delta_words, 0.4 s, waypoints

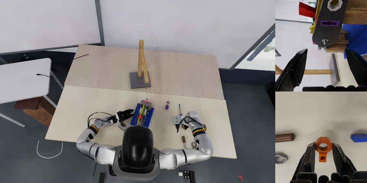R 322 1001 310, 2 100 -1, 3 0 100, 28. L -13 955 377, 92 2 38, 0 100 -4, 63. Camera 1041, 2 87 49, 100 -2 0

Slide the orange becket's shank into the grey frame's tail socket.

R left 2 up 13 away 2 tipaway 1 close 12 L right 0 close 1
